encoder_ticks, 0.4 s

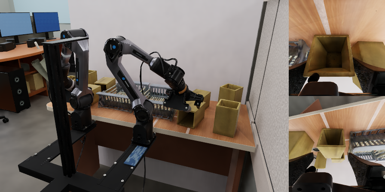R joints -80 59 -23 51 55 83, 164 -300 120, 65 -12 -75, 19 98 0, 100. L joints 78 83 -17 -80 52 -38, 203 299 66, 78 0 -63, -1 100 -1, 100. Camera -770 -462 515, 87 35 -36, 37 -93 0
1133,2717,1784,2630,2669,2989,100,2935,2988,1855,1143,2636,1620,100

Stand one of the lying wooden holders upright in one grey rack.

1133,2717,1784,2630,2669,2989,100,2930,2993,1861,1141,2625,1634,50
